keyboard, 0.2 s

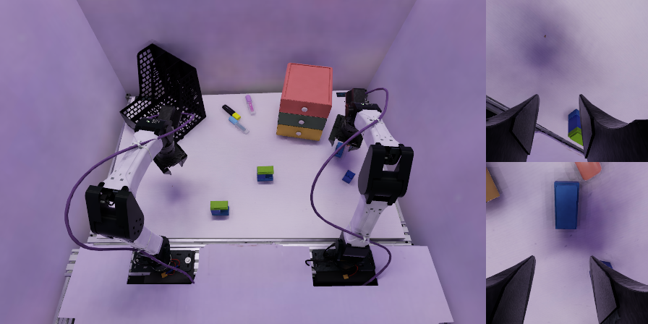R 360 862 594, 15 93 33, 91 0 -41, 60. L -261 803 469, -22 95 23, 74 1 67, 43. Camera 952, -2 86 52, 100 2 0

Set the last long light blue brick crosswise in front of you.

R> d6 f1 w7 e1 x1
